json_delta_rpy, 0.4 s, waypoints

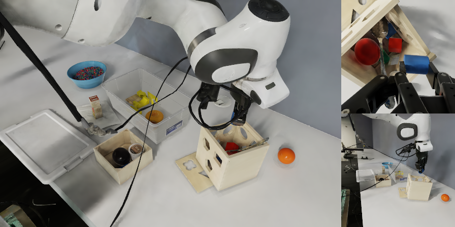R 615 -190 199, 29 13 -95, 87 38 32, 34. Camera 89 -397 661, 58 50 -64, 65 -76 -1

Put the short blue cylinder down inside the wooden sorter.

{"arm": {"position": {"x": 7.6, "y": -2.9, "z": -57.0}, "rotation": {"roll": -0.7, "pitch": 0.9, "yaw": 1.5}, "grip": 0.00}}
